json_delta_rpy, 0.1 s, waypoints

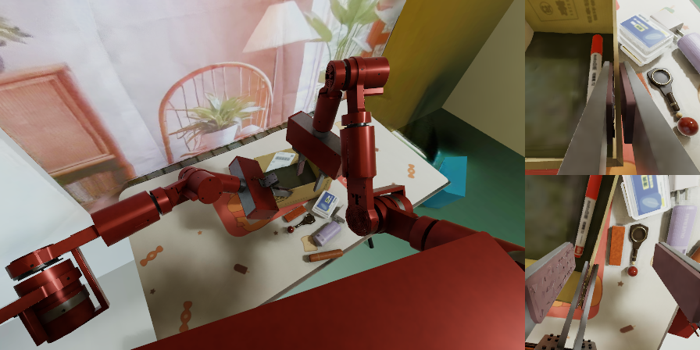R 469 -256 152, 1 1 -100, -93 -37 -1, 60. L 482 -204 92, 8 -79 -61, -100 -5 -6, 4. Base. Head -17 52. Camera 111 -17 691, 59 -18 -79, -29 -96 0

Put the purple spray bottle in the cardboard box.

{"right": {"position": {"x": -34.6, "y": -11.7, "z": -35.6}, "rotation": {"roll": -1.1, "pitch": 0.4, "yaw": -0.7}, "grip": 0.63}, "left": {"position": {"x": 0.2, "y": 0.0, "z": 0.0}, "rotation": {"roll": 0.2, "pitch": 0.8, "yaw": -0.1}, "grip": 0.00}, "base": {"forward": 0.0, "left": 0.0, "turn_left": -0.1}, "head": {"pan": 0.1, "tilt": 0.0}}
